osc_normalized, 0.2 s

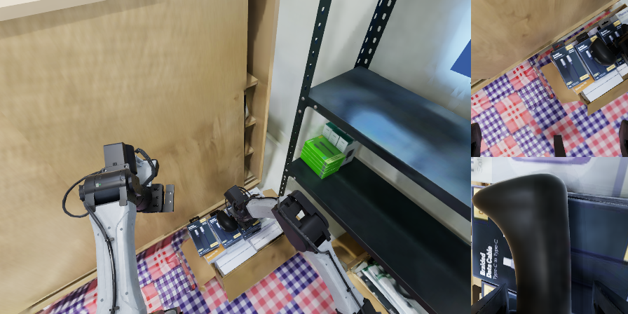R 423 43 295, 36 8 -93, -72 -60 -33, 60. L 272 291 688, 44 -1 -90, 0 -100 1, 98. Camera -90 72 1264, 66 -1 -75, -4 -100 -2

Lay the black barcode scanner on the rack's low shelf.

[0.007, 0.010, -0.019, 0.000, 0.000, 0.000, -0.21, 0.000, 0.000, 0.000, 0.000, 0.000, 0.000, -1.00]
